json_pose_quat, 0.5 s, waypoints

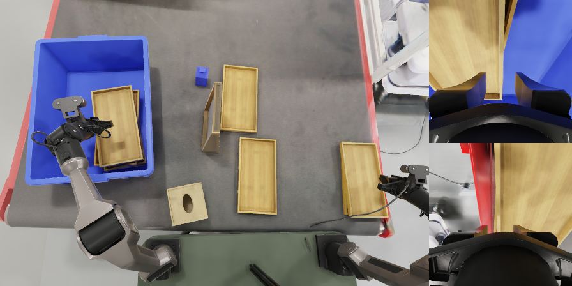R 261 -497 75, 49 1 -87, 1 100 1, 35. L 418 537 130, 46 9 -88, -22 98 -1, 35. Camera 149 205 952, 25 -8 -96, 0 -100 8
{"right": {"position": [0.261, -0.497, 0.075], "rotation": [0.251, 0.004, 0.968, 0.004], "gripper": 0.035}, "left": {"position": [0.418, 0.537, 0.130], "rotation": [0.241, -0.107, 0.964, 0.021], "gripper": 0.035}}

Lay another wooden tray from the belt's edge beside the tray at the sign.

{"right": {"position": [0.260, -0.495, 0.043], "rotation": [0.250, 0.004, 0.968, 0.004], "gripper": 0.036}, "left": {"gripper": 0.036}}
